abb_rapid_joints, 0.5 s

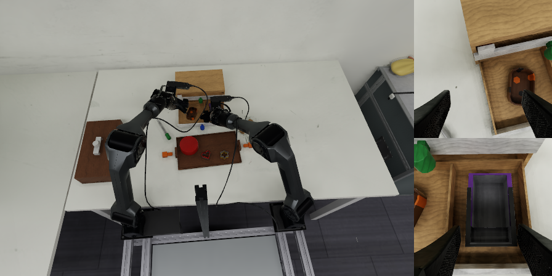R joints 36 127 -89 -42 32 68, 466 -38 38, 59 2 -81, 3 -100 0, 63. L joints -21 116 -88 6 35 -11, 492 144 102, 51 -11 -85, -21 -98 0, 81. Camera -171 18 954, 49 -1 -87, -5 -100 -1
T_ROB_R: MoveAbsJ [36.0,126.6,-88.5,-42.3,32.3,67.6], vmax, fine, tool0;
T_ROB_R: g_MoveTo 62.7;
T_ROB_L: MoveAbsJ [-20.6,115.6,-88.2,6.3,34.9,-11.1], vmax, fine, tool0;
T_ROB_L: g_MoveTo 81.2;

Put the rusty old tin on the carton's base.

T_ROB_R: MoveAbsJ [37.0,122.1,-85.1,-41.1,33.7,67.0], vmax, fine, tool0;
T_ROB_R: g_MoveTo 62.6;
T_ROB_L: MoveAbsJ [-22.8,116.0,-86.5,6.6,32.4,-11.9], vmax, fine, tool0;
T_ROB_L: g_MoveTo 91.7;
